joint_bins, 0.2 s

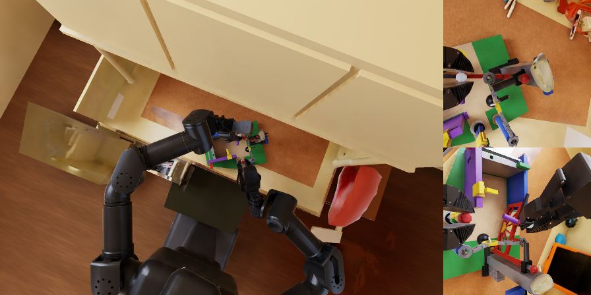R joints -69 -45 66 -117 -110 48 -50, 491 -29 148, 58 39 -71, 56 -83 0, 15. L joints -102 23 -101 -69 56 45 -47, 602 33 147, 13 -45 -88, -97 -23 -3, 13. Camera 413 46 1126, 11 4 -99, 38 -93 0

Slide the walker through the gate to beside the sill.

129 133 129 129 121 120 111 0 128 128 128 128 128 128 128 0
